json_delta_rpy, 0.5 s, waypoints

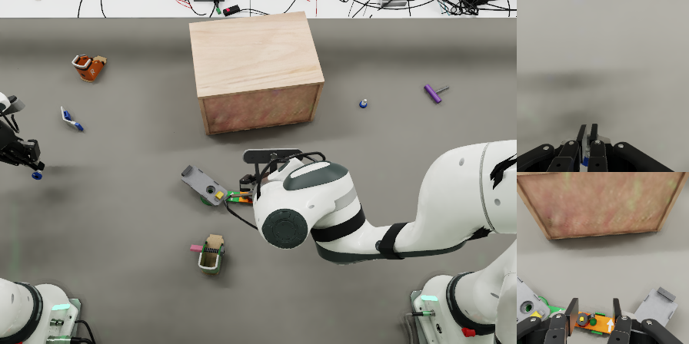R 296 -50 185, 60 3 -80, 3 -100 -1, 42. L 370 565 101, -19 -32 -93, 6 -95 32, 9. Camera -60 -3 1028, 40 -3 -92, -3 -100 2

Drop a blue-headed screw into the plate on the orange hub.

{"right": {"position": {"x": 1.0, "y": 35.4, "z": 50.7}, "rotation": {"roll": -10.1, "pitch": -18.1, "yaw": 15.4}}, "left": {"position": {"x": -2.5, "y": -143.9, "z": 27.7}, "rotation": {"roll": -4.3, "pitch": 2.7, "yaw": 6.7}, "grip": 0.00}}
